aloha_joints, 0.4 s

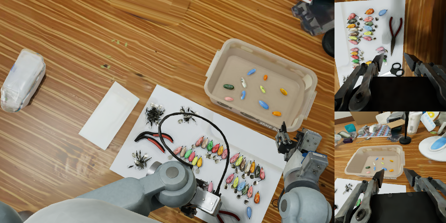R joints -82 68 22 102 28 -25 9, 455 -243 165, 77 8 -63, 4 -100 -8, 56. L joints 71 -78 16 -101 65 37 69, 188 -68 81, 2 -27 -96, -99 12 -5, 56. Camera 112 4 1196, 25 9 -96, 33 -94 0
[1.238, -1.356, 0.287, -1.755, 1.137, 0.651, 1.208, 0.55, -1.437, 1.189, 0.382, 1.781, 0.491, -0.438, 0.161, 0.55]

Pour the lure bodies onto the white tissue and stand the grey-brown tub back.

[1.450, -1.258, 0.066, -1.905, 1.022, 0.561, 1.068, 0.64, -1.318, 1.229, 0.395, 1.619, 0.571, -0.410, 0.167, 0.54]
